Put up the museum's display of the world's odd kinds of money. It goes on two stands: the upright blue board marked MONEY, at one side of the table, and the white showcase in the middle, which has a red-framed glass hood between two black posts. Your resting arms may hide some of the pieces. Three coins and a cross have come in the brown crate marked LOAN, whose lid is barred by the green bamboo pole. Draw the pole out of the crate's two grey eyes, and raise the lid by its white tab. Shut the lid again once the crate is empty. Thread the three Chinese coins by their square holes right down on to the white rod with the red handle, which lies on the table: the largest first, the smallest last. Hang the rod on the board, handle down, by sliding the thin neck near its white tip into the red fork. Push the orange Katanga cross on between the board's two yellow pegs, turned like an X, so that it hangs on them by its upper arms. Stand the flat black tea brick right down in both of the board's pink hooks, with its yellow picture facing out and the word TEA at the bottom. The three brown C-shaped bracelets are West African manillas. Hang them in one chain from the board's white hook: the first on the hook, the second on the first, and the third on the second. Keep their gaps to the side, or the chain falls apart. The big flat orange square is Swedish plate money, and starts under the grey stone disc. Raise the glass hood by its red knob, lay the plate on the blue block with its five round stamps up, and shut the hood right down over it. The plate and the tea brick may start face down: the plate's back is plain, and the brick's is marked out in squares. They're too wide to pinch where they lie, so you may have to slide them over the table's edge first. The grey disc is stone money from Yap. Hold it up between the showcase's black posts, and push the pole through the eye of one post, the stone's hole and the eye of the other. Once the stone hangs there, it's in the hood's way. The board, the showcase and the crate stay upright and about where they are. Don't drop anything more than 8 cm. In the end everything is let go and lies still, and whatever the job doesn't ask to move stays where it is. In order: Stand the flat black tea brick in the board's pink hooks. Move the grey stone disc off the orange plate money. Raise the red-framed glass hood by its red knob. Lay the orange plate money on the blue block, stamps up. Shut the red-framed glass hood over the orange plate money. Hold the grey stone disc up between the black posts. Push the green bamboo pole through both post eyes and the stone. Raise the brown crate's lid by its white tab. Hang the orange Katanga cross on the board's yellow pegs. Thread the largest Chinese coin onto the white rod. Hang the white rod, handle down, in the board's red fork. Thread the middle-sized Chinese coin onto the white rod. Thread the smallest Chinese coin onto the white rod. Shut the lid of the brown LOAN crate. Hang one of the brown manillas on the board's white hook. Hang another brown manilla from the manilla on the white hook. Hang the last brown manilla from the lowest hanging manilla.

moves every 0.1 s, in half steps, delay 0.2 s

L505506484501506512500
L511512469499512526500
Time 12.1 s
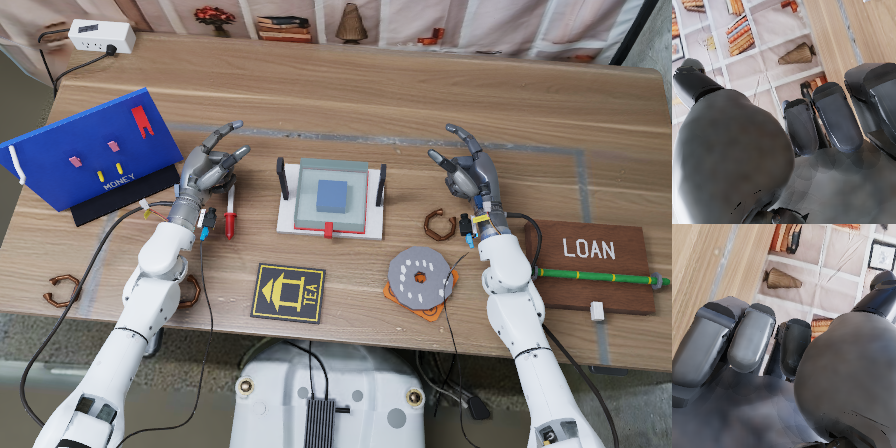C567 R549718383412496548459455421095e581695239 L454717385593487534477552582095e406694246

L514522449498520542492
L519526435498528552492
L521528429499530556493
L523528427499528556500
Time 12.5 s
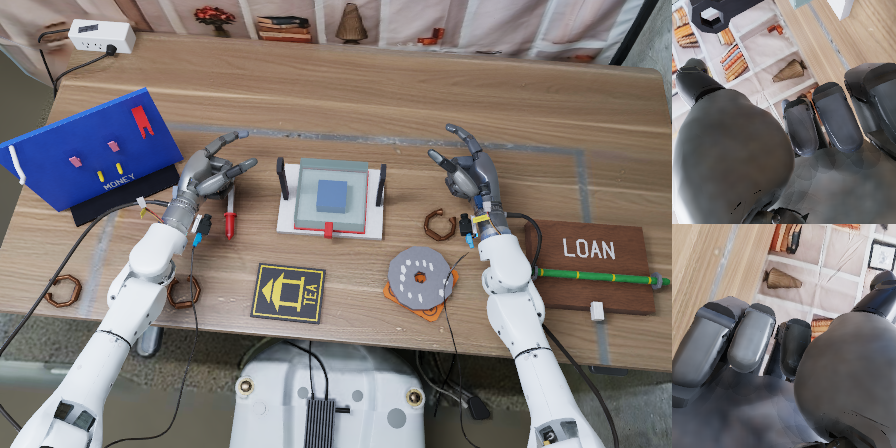C567 R549718383412496548459455421095e581695239 L457721376597514521475546585088e398690243

L527526427500528554494
L527526427500530554495
L527526427498530554494
L525524429498530554500
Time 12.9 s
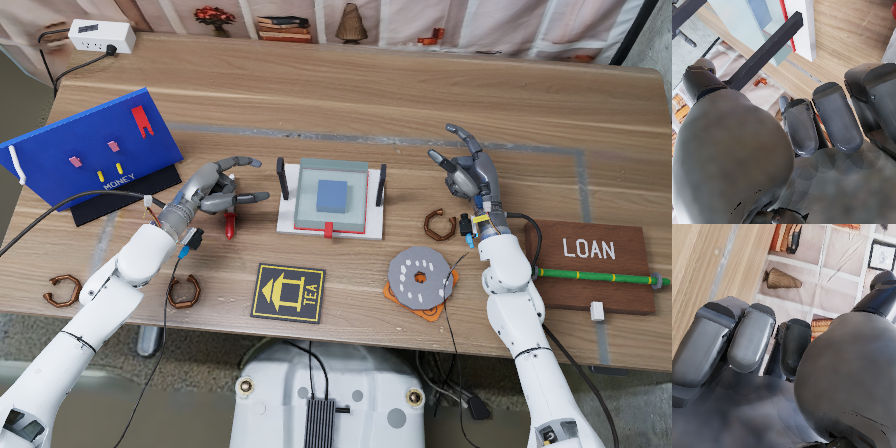C567 R549718383412496548459455421095e581695239 L461727362586551503476536590078e386680241

L529518431499530556494
L529518431500530554495
L531514431500530552493
L531518431500530554500
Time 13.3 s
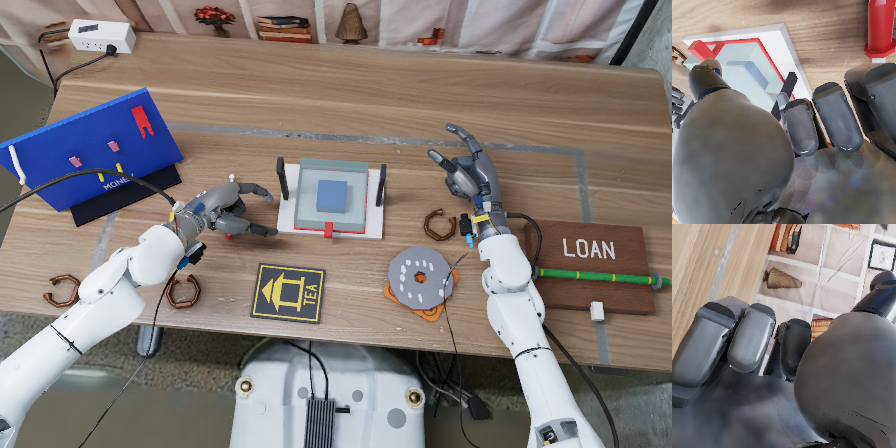C567 R549718383412496548459455421095e581695239 L466734346553584485483528594067e380671244

L535516432500530554494
L537516432498530552500
L535512442498524540500
L532508454499518530500
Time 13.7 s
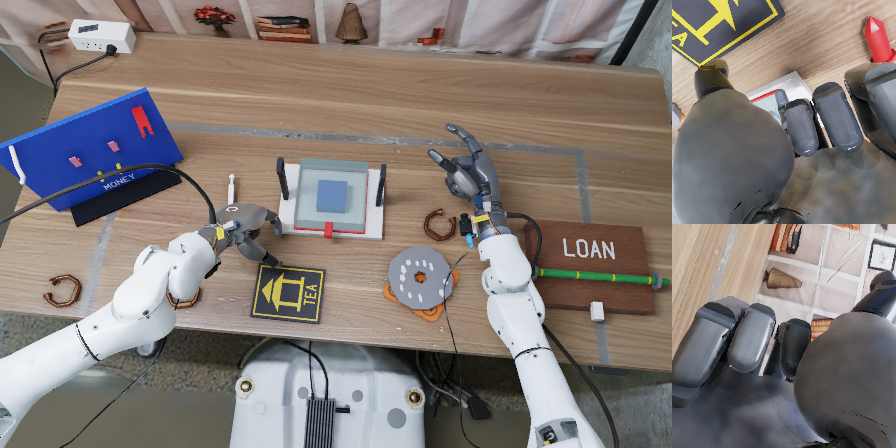C567 R549718383412496548459455421095e581695239 L469739333516596478490523597059e381669250

L519504477501510516500
L514500491
hold
hold
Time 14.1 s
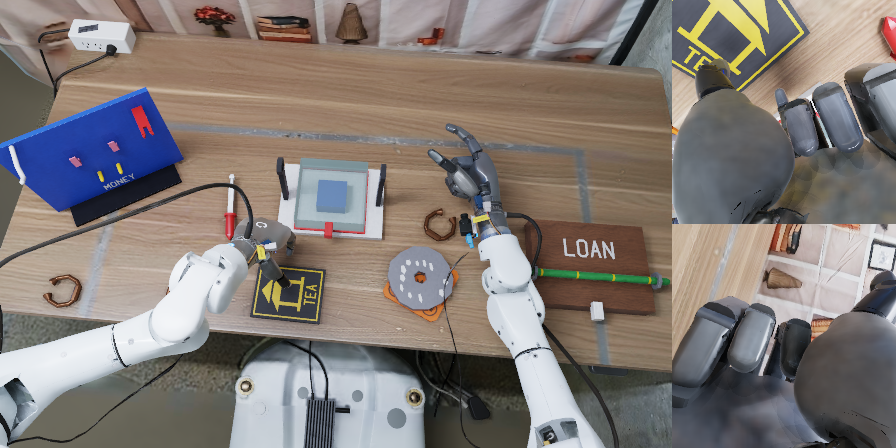C567 R549718383412496548459455421095e581695239 L473740327501597478495522597059e384671256

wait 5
L496516496
L490532492
L489544488
L493544488
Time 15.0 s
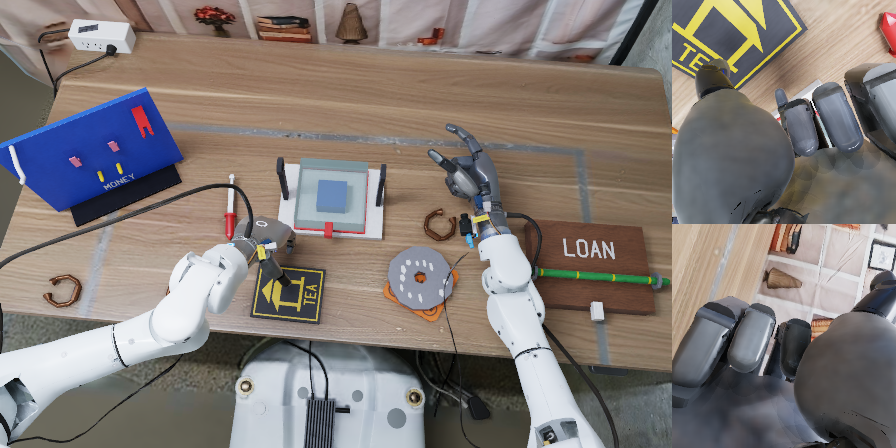C567 R549718383412496548459455421095e581695239 L472742328501598479495521598059e384671256

L498534492
L502526494
L502514496
L502508494
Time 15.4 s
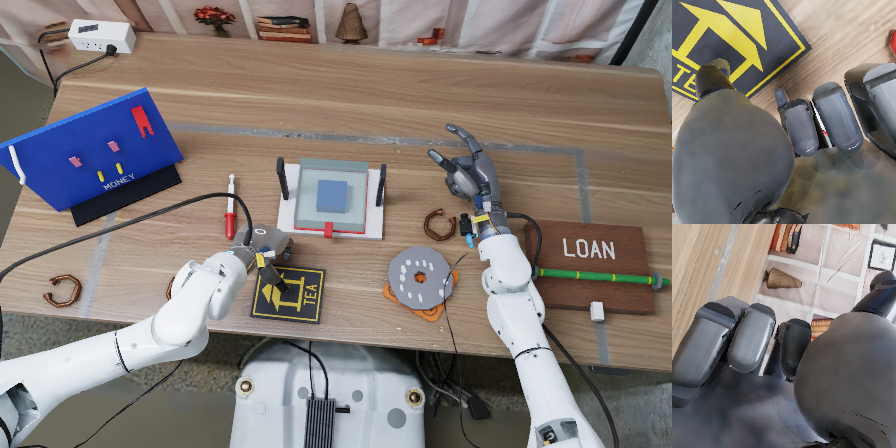C567 R549718383412496548459455421095e581695239 L471748328501598479495521598059e384672254

L502504496
L502502496
L502502496
L502502496
L502502496
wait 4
L499502486
L499502476
L494502462
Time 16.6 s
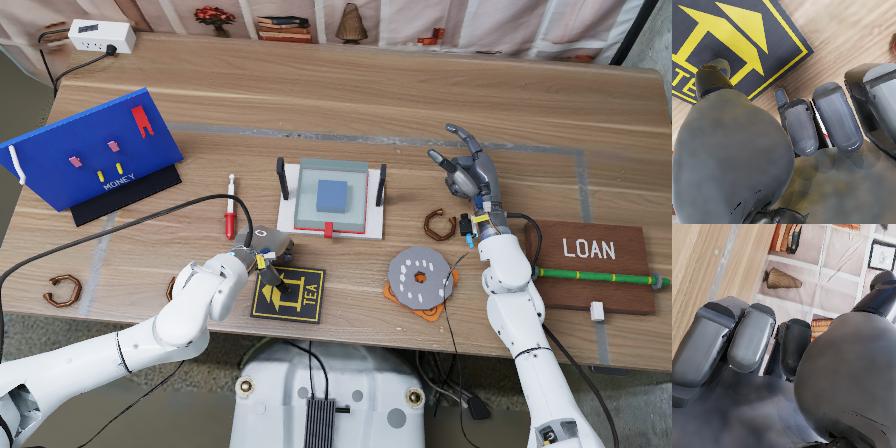C567 R549718383412496548459455421095e581695239 L472749326501598478495522598059e384673253

L492502452
L492502446
L492502446
L492500452
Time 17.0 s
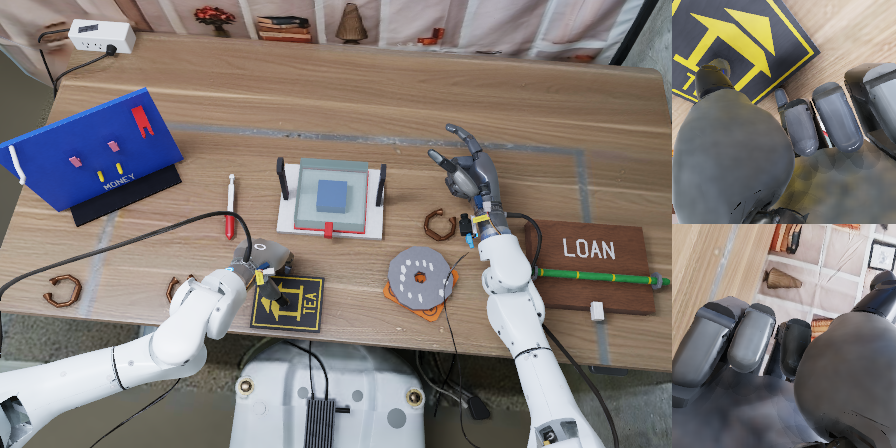C567 R549718383412496548459455421095e581695239 L471749318501598478496522597059e382672249

L492500456
L492498466
L493496474
L495496488
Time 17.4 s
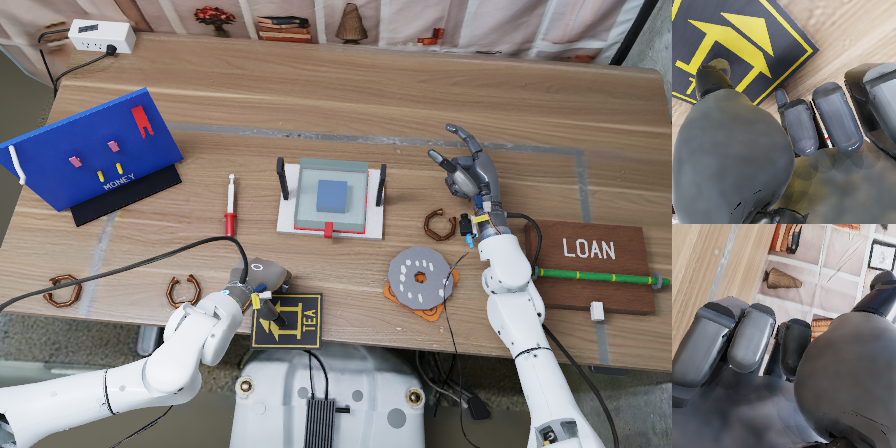C567 R549718383412496548459455421095e581695239 L470749309501597478496522597059e380671245

L496498498
L494498504
L494498504
L494498504
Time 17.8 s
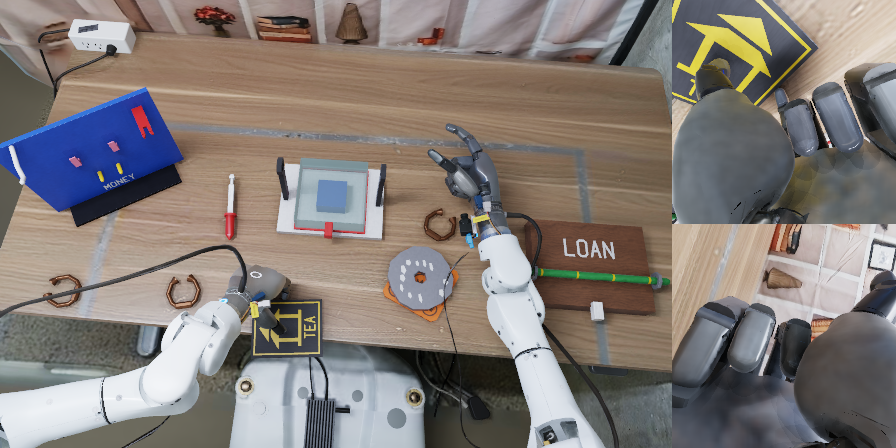C567 R549718383412496548459455421095e581695239 L470749307501597478496523597059e379670244

L496498506
L496498506
L498498504
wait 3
L501490512
L501478520
L501448514496496496500
L500422502492494492500
L490442496479482481494
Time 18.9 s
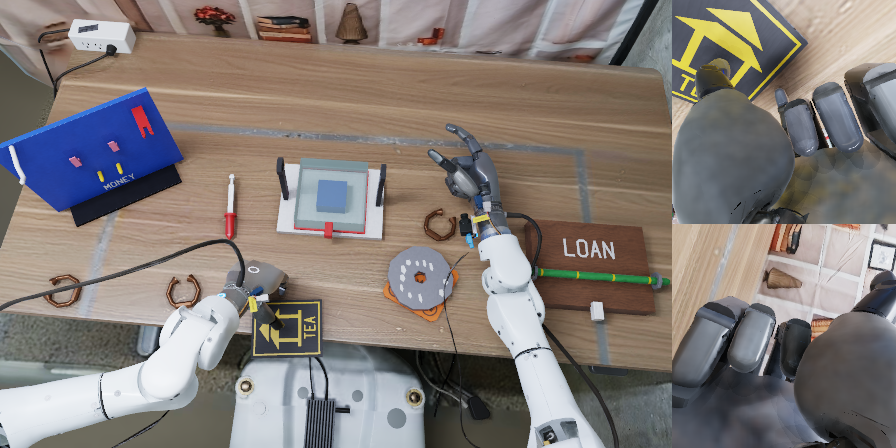C567 R549718383412496548459455421095e581695239 L469745308502597475494525597059e378668245

L482476491467472472494
L470492493465466472495
L468496495465464472500
L468500491463464472500
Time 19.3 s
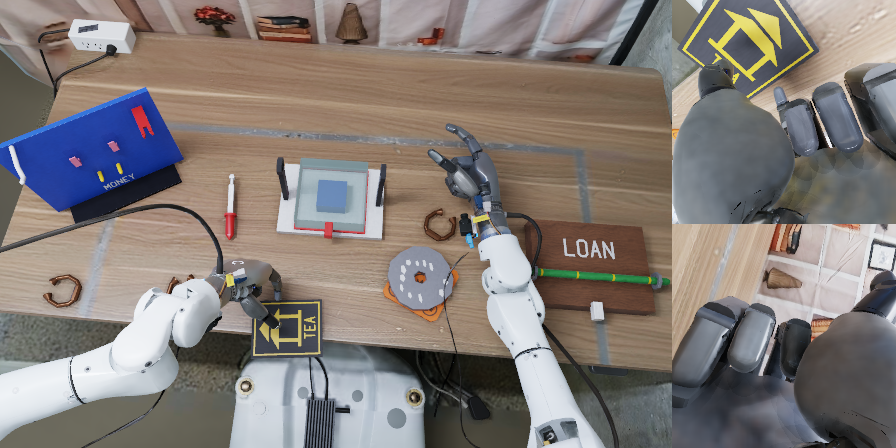C567 R549718383412496548459455421095e581695239 L468738305525586456485548586051e374662243

L465502490465462472500e492504448
L467504487465460474500e497518438
L471508477463456472500
L473510475465454474500
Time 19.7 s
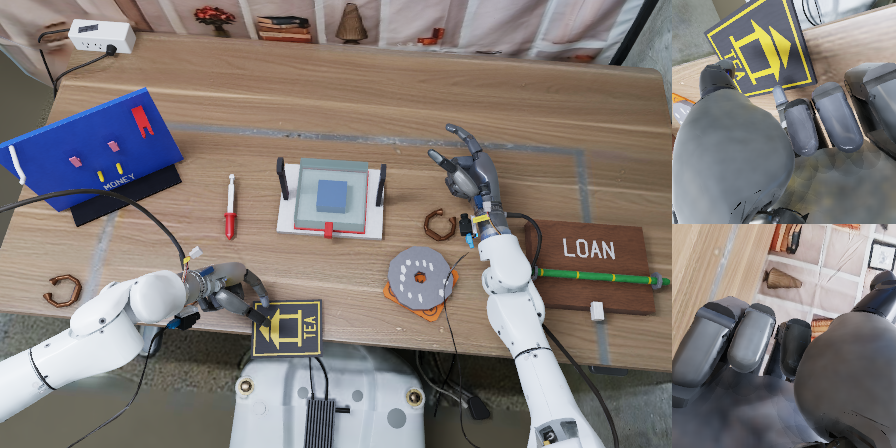C567 R549718383412496548459455421095e581695239 L463737302554565446478573565050e372660235

L471510479467452475500
L473508477469450477500
L473508477469448479500
L477506475471448479494
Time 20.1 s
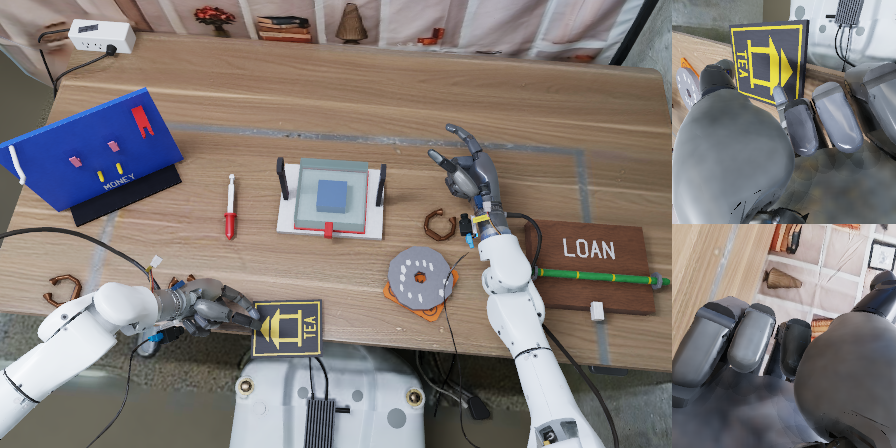C567 R549718383412496548459455421095e581695239 L459737299581540457476589538050e374666222

L479506477471446479494
L479508477471446479500
L479510479473446479500
L481532481475448481500
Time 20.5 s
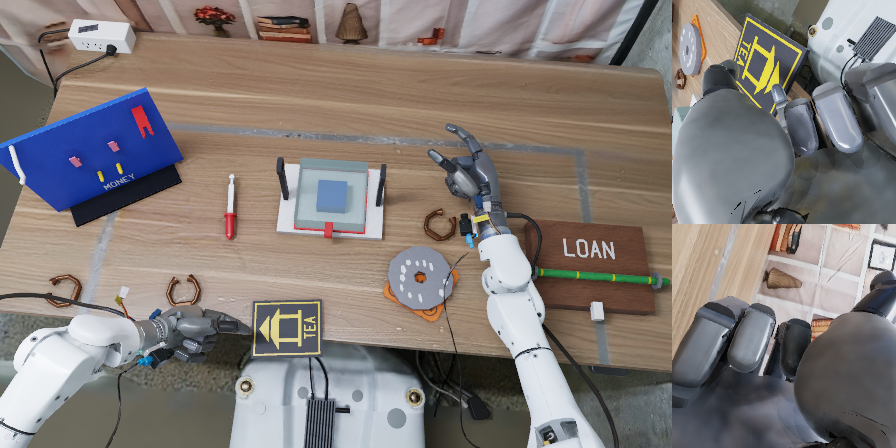C567 R549718383412496548459455421095e581695239 L454738294596521484480598510043e382675206

L483552481475448481500e555524431
L491568486483470489494e514498465
L489582488494490498494
L500550492
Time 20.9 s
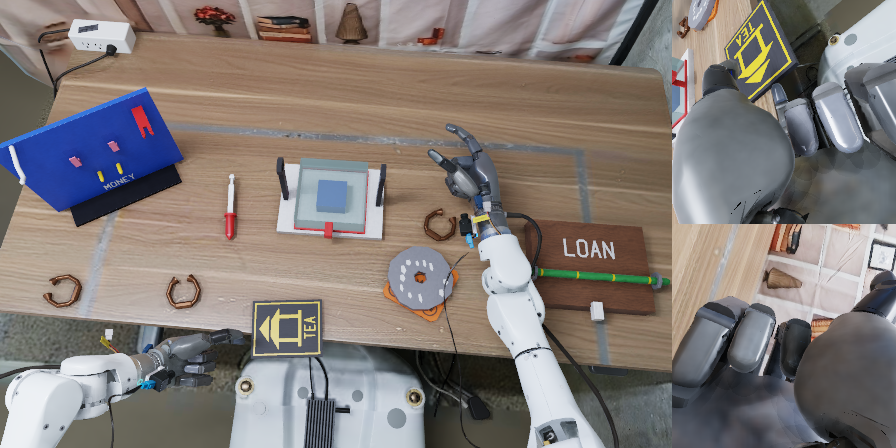C567 R549718383412496548459455421095e581695239 L451747292599510513491599491040e391682194

L508518490
L504502496
hold
hold
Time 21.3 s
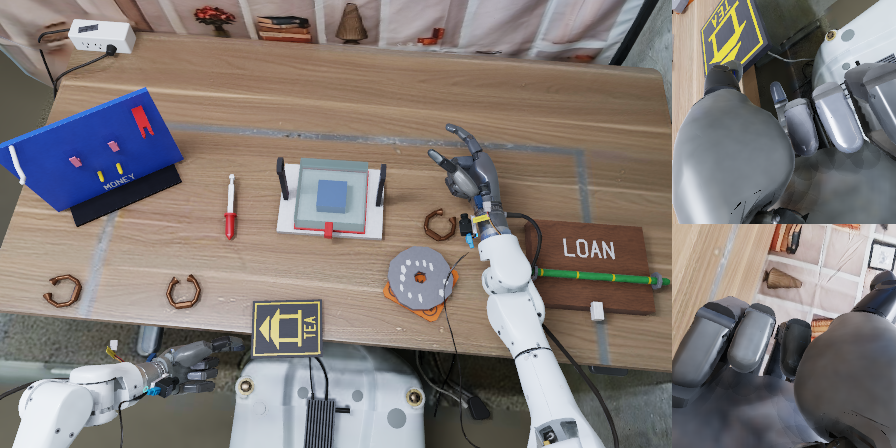C567 R549718383412496548459455421095e581695239 L451753291599510514492599490037e392682194

hold
L522500503
L542500506
L554496510
L552496510e505512516
L538494508500502498492e495502516
L520498503500502500492
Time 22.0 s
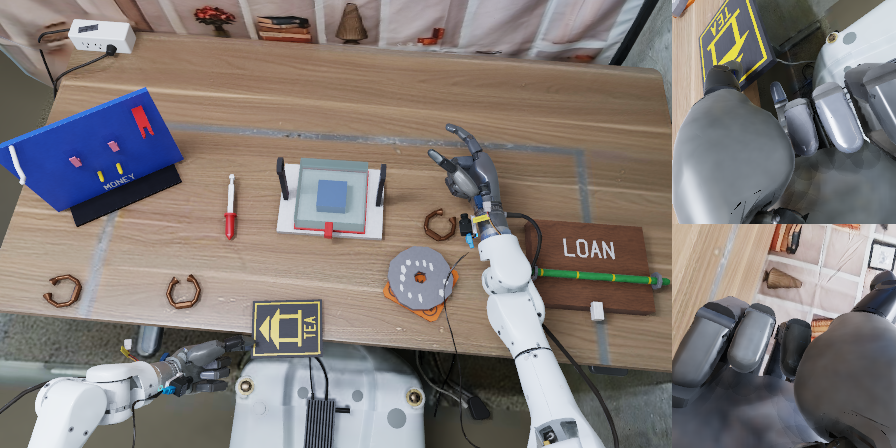C567 R549718383412496548459455421095e581695239 L460753292599509514492599489037e394684195

L508498504500500500470
L506498502500500500472
L504498502e484490507
Le480486507
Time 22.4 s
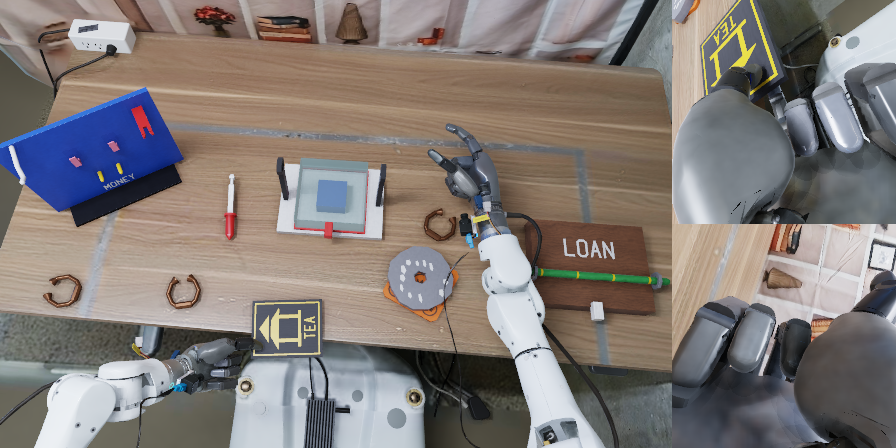C567 R549718383412496548459455421095e581695239 L462753293599510513492599489004e393684196

hold
hold
hold
hold
